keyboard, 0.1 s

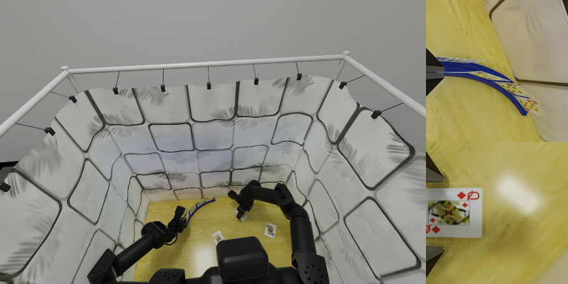R 167 1275 537, 0 100 1, 69 -1 73, 75. L -225 1192 464, 20 78 59, 92 6 -40, 1. Camera 1297, -2 72 70, 100 3 0

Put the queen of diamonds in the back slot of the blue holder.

R> f4 x1 L> f1 x1
